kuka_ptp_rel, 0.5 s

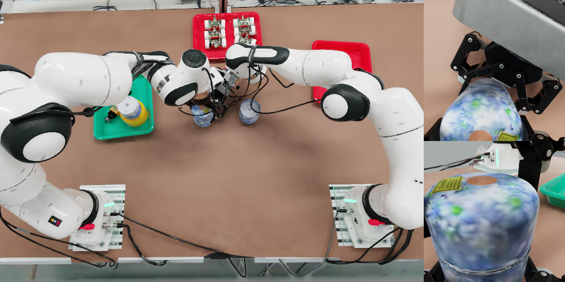R joints 24 71 25 -65 43 110 -127, 384 97 25, -69 60 -40, 66 75 0, 86. L joints -30 21 -18 -121 10 141 -44, 388 94 93, 2 0 -100, -20 -98 -1, 88. Camera -62 34 1051, 31 2 -95, -2 -100 -3

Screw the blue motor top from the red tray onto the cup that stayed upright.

R: PTP_REL {A1 0.00, A2 0.00, A3 -0.01, A4 0.00, A5 0.02, A6 0.00, A7 -0.06}
R: GRIP(83.5)
L: PTP_REL {A1 2.15, A2 0.47, A3 -2.27, A4 0.25, A5 1.98, A6 -0.35, A7 15.22}
L: GRIP(48.7)
